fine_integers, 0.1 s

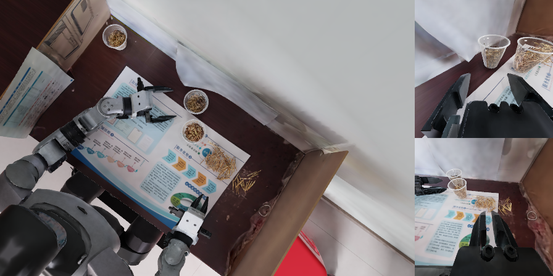R 218 -198 106, 85 14 -50, 16 -99 1, 10. L 366 28 30, 65 -68 -34, -72 -69 -1, 66. Camera 288 -172 1187, 5 5 -100, 61 -80 -1
21823,-19760,10626,-26485,-2220,-15267,979,36602,2804,2973,20716,-8967,14633,6614

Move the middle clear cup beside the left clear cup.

21812,-19776,10602,-26491,-2219,-15270,1070,36716,2005,2963,20298,-9052,14451,6684
